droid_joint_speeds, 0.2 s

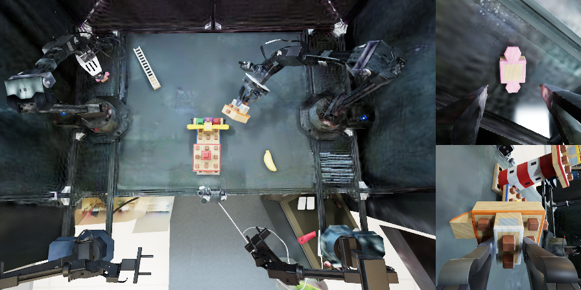R joints -34 -2 44 75 61 -13, 19 -103 135, -59 63 -50, -5 59 80, 31. L joints 96 -18 55 1 53 58, 198 498 53, -1 0 -100, -80 -60 0, 53. Camera -310 -5 1035, 19 -1 -98, -1 -100 1

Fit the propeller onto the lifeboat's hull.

[-0.01, 0.00, 0.01, 0.02, 0.01, -0.04, 0.70, -0.01, 0.11, 0.07, 0.00, -0.18, -0.01, 0.18]
